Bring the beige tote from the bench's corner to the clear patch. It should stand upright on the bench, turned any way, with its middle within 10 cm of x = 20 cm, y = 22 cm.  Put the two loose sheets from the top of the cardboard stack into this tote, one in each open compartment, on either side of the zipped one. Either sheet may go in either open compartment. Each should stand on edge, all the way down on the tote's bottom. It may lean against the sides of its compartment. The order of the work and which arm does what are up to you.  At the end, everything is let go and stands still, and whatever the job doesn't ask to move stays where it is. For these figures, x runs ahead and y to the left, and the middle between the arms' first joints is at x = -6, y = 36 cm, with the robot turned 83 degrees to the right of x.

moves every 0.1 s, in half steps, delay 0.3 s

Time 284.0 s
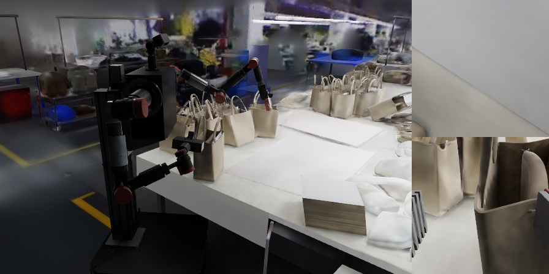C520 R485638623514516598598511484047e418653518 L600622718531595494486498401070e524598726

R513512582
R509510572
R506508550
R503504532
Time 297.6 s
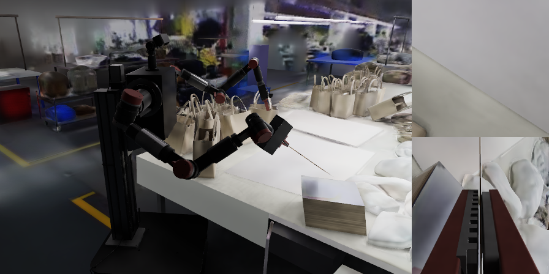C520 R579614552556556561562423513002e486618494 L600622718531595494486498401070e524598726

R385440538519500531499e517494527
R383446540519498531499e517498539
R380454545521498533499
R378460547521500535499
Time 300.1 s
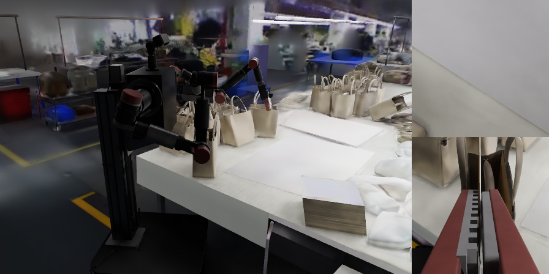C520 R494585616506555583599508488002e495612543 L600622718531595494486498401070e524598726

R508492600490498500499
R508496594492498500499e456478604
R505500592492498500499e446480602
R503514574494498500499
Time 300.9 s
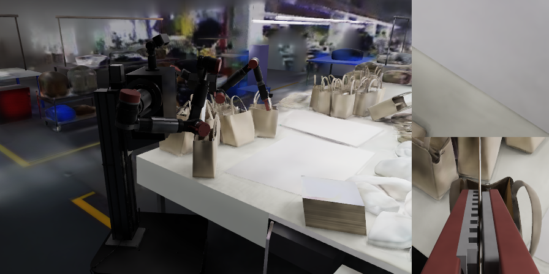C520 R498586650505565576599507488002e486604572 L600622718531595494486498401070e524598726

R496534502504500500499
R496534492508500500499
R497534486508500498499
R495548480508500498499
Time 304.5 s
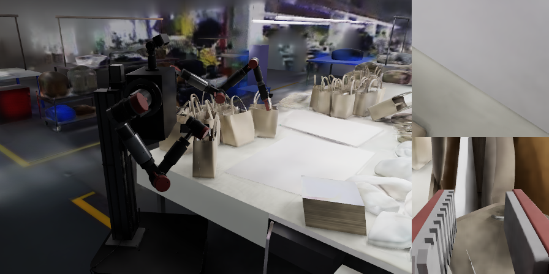C520 R492633628511544589599498489037e446651532 L600622718531595494486498401070e524598726

R510478460514500501500
R503488482506500500500
R502498494
hold
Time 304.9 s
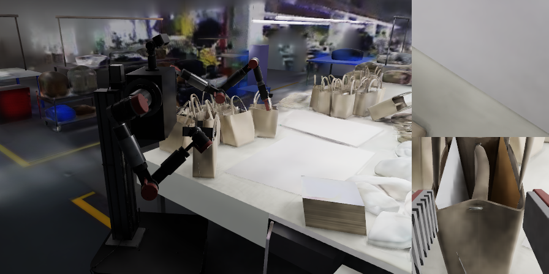C520 R495625617510530595599499490040e442652525 L600622718531595494486498401070e524598726

hold
hold
hold
hold
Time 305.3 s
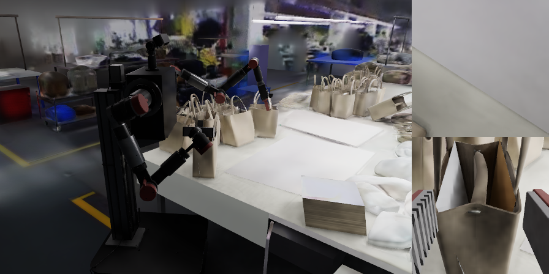C520 R495625616511530595599500489040e442652524 L600622718531595494486498401070e524598726

hold
hold
hold
hold
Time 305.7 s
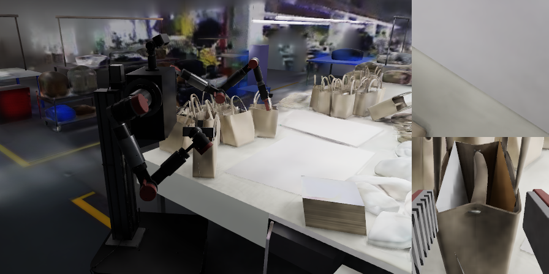C520 R495625616511530595599500489040e442652524 L600622718531595494486498401070e524598726

hold
hold
hold
hold
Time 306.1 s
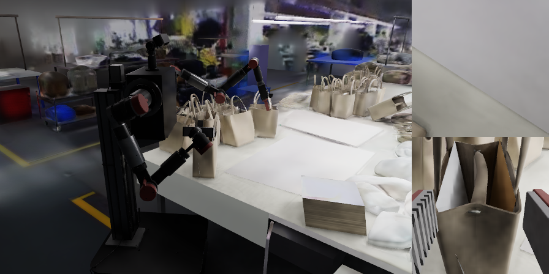C520 R495625616511530595599500489040e442652524 L600622718531595494486498401070e524598726

done
